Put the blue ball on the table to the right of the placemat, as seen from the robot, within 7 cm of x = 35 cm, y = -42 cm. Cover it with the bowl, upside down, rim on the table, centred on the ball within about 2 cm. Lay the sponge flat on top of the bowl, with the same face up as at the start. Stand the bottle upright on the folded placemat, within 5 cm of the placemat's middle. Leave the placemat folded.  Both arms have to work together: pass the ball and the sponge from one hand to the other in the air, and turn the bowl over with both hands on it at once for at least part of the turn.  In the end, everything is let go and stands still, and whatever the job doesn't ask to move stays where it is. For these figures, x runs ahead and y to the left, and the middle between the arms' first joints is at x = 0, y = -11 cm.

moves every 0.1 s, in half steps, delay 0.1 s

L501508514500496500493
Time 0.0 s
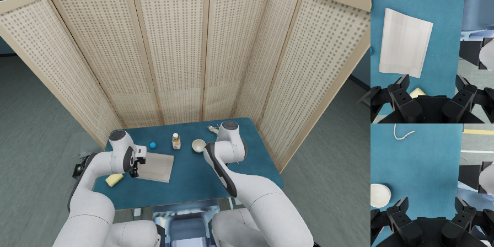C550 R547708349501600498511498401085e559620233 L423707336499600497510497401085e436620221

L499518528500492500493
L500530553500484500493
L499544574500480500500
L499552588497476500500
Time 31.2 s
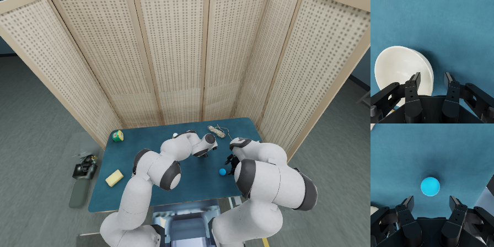C550 R568758356453588495509500400066e563615286 L525770398491596525534527410045e465645311

R501500504
hold
hold
hold
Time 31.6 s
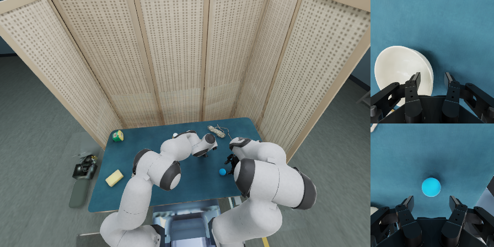C550 R569758357454589495510500400066e563615287 L525770398491596525534527410045e465645311

hold
L500500500500500500460
L500500500500500500460
L500500500500500500460
R498498501 L500500500500500500471
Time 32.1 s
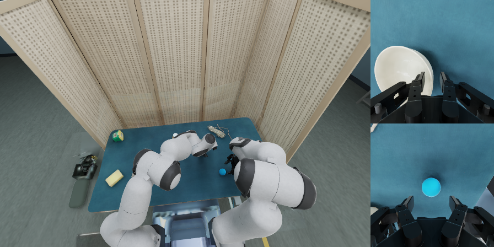C550 R569758357454589495510500400066e563615287 L525770398491596525534527410021e465645311

R497480502500500507500 L500500500500500500487
R496462501501502514500 L500500500498500501495
R486434505502504529500 L500474500500500500495
R480412507503506540500 L500446500500500500495
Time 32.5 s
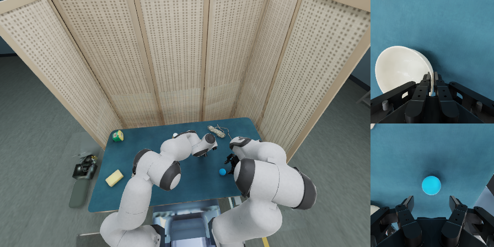C550 R568757357451587494510499401066e563615286 L525770398490596525534527410005e465645311

R468398514505508549500 L502408499495502494495
R459392519507508552500 L502378496489506488495
R449396522510508553500 L495368484479510476495
R441402522509508551500 L482370476472512466495
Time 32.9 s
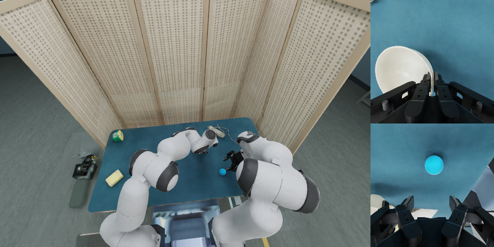C550 R563745359434575494507499400066e564615285 L526758399492597523534525409005e462640308

R439412522508508550500 L465390467471512462495
R440422520508506547500 L454408462475512461495
R457440516506506538500 L459434463480510467495
R459452516507504535500 L460442455485508467495
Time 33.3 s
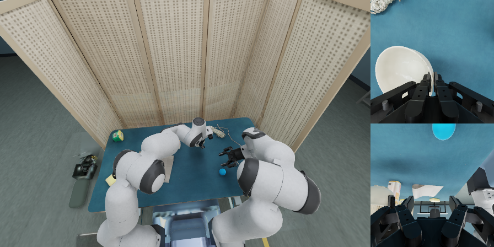C550 R552733363418557498503501400066e565615286 L521741396511599510532506406005e450631303

R461458517505504536500 L461442449487508462495
R467466515504504532500 L466446453491506464495
R462468519504504532500 L455444454497506462495
R454466522505506536500 L448442454503504460495
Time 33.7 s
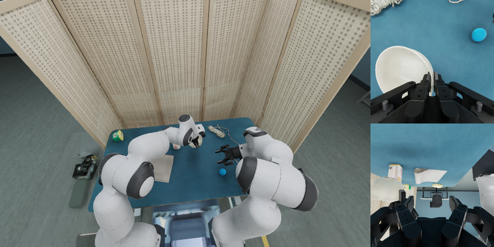C550 R545727365410543500501502400066e564616288 L515734390528596501530492405005e442625296

R463472518505504529500 L461454465504502469495
R457472520503502530500 L453456465511502469495
R450468523504504535500 L455454464513502465495
R439464526505504539500 L449448459517502457495
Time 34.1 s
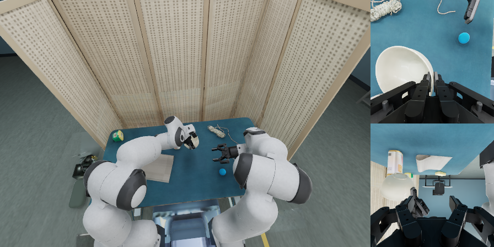C550 R538723367404528503497502400066e563617292 L508727384545589500526486404005e438619286

R434466525504504542500 L437446457522502456495
R432472526504504542500 L435444454524502456495
R432474526506504544500 L438442454527504457495
R432476526506506544500 L442440456530504457495
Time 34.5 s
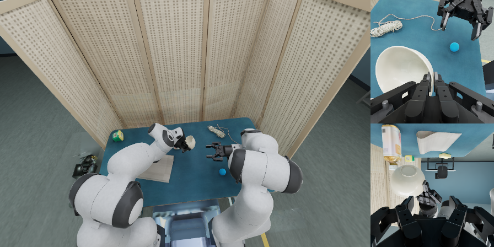C550 R527717371400508505495501400066e561619299 L500721377565576505522488403005e438615274

R431478525506506544500 L445440461532504456495
R431482525506506544500 L448438464533504455495
R430484523506506544500 L450438468536506455495
R430488523506506544500 L451436472536506455495
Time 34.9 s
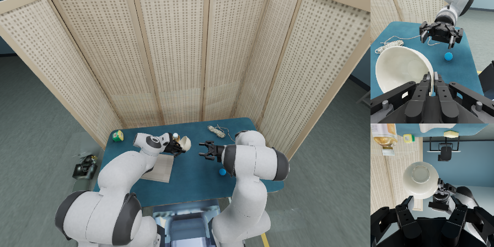C550 R515714374401486508492500400066e557624308 L491715370581558511517496402005e439613264

R430492520506506544500 L453434475536506455495
R455496517504504532500 L469448489529504468495
R461492515504504522500 L483462501521500481495
R468484514505504514500 L497474510514498492495
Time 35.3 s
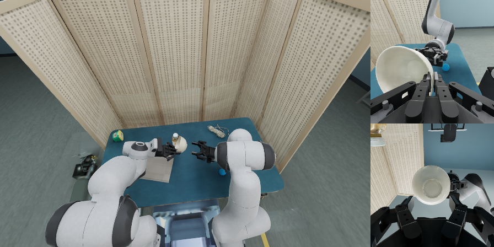C550 R503714376406468510490498401066e553629317 L484709365591540514513505401005e437613260

R468474514506504511500 L505476514511498494495
R477472510506502508500 L505478514511496494495
R478472507506502505500 L505478514511496494495
R480474507505502504500 L504484509508498497495
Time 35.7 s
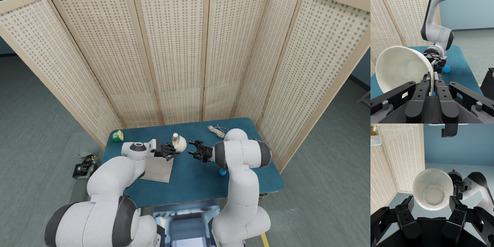C550 R498714377407464510490498401066e551631319 L484707365591538515513508401005e437613259

R482472506 L504490505
R481472505 L502496503
R481472505
R481472505
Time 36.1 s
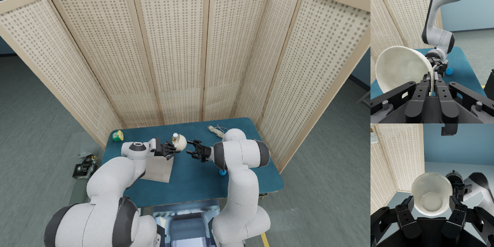C550 R496713378408463510490499401066e550631319 L484705366592536517514510402005e438613258

R482472506
R485472507
R491474504
R495474504
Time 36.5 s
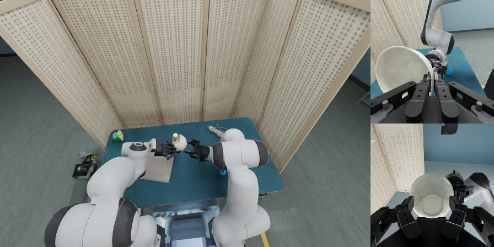C550 R493712378408462510490499401066e549631319 L485705366592536517514510402005e438613258

R498474504
R498474504
R498474504
R498476501
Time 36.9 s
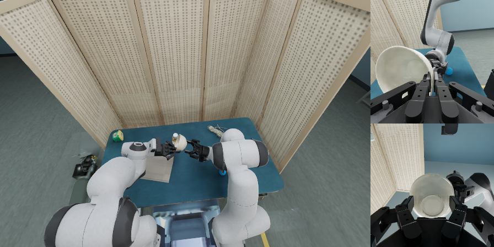C550 R493712379408462510490500401066e549631319 L485705366592536517514510402005e438613258

R502482499
R502490496
R504498495
R504502495
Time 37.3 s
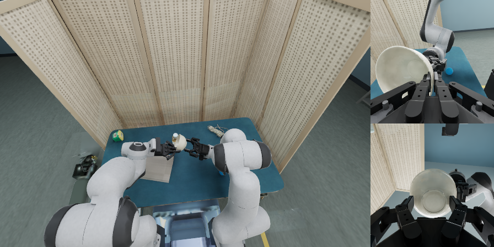C550 R492708379408463510489501401066e550629316 L484705366592536517514510402005e438613258

R502504496
R502504499
hold
hold
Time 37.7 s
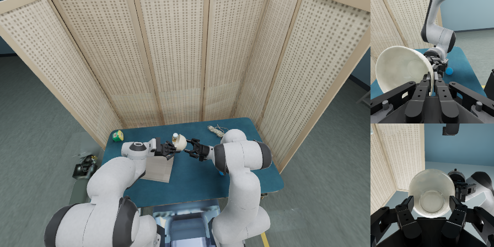C550 R492709378408463511489500401066e550629316 L485705366592536517514510402005e438613258

hold
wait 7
R501500502500500500460
R501500502500500500460
R500500503500500500460
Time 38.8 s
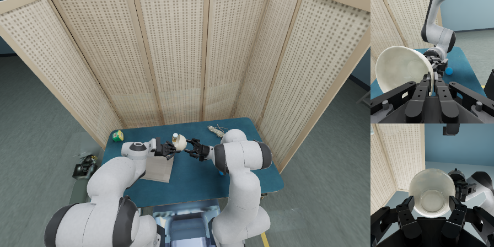C550 R493709379408463511488500401057e550629316 L484706366592536517515510402005e438613259

R497498500500498500460 L504500495
R496496498498498491460 L505502494497502490494
R499494498498498481460 L505502494497502480495
R499490498496498465460 L505502494496502465495
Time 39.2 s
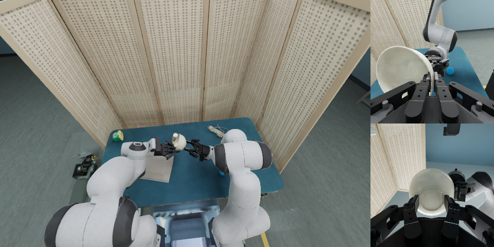C550 R493709379408464512488499401047e550628315 L484706367592536518515510402005e437613260

R500484497496498452490 L505500494495502451495
R502480496496500445490 L508498491495504444495
R504478492496502442490 L509498488495504441495
R504480489496504442490 L510498487497506440495
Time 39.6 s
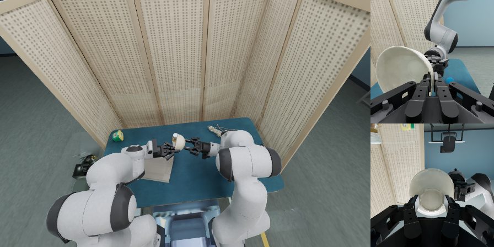C550 R493709380402484510490499400047e553622304 L483706368597517519519503402005e432614269

R504480489496504442490 L510498487498506441495
R503482490496504442490 L512498489496506442495
R501484492496504445490 L510498490496506442495
R498484494496502445490 L510500490498504444495
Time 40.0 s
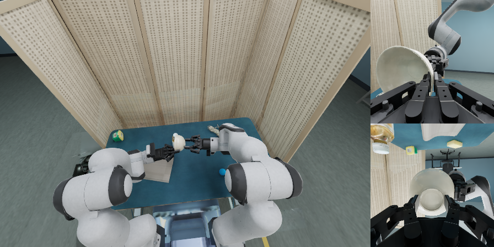C550 R493706379401513510490499401047e556615286 L483707367598489518518495402005e425618283

R495486494496502445490 L508500491498504444495
R496490495498500461490 L508500491500504460495
R495494496500500477490 L507498492501502474495
R496498498501500492490 L506498495503502488495
